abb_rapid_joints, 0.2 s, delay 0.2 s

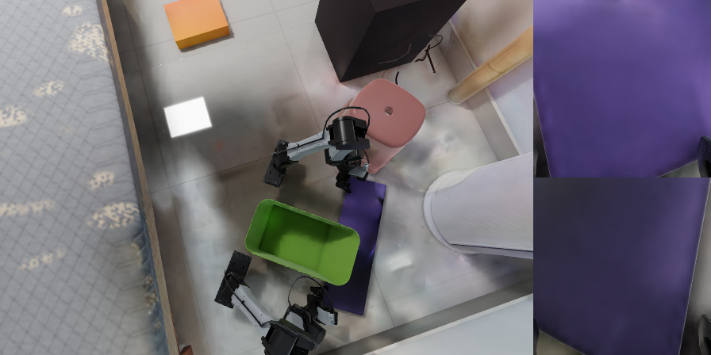R joints -8 134 43 41 -37 -11, 403 -212 30, 59 53 -61, 42 -85 -33, 98. L joints 25 130 33 47 36 17, 358 322 32, 71 -31 -63, -19 -95 26, 98. Camera 47 -11 1180, -7 18 -98, 93 36 0
T_ROB_R: MoveAbsJ [-8.0,133.6,42.7,41.1,-37.2,-10.8], vmax, fine, tool0;
T_ROB_R: g_MoveTo 98.2;
T_ROB_L: MoveAbsJ [25.5,130.5,32.5,46.7,36.3,17.1], vmax, fine, tool0;
T_ROB_L: g_MoveTo 98.2;

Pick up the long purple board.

T_ROB_R: MoveAbsJ [-5.6,133.9,41.2,43.1,-41.1,-10.0], vmax, fine, tool0;
T_ROB_L: MoveAbsJ [23.0,131.2,30.1,49.6,40.2,15.7], vmax, fine, tool0;
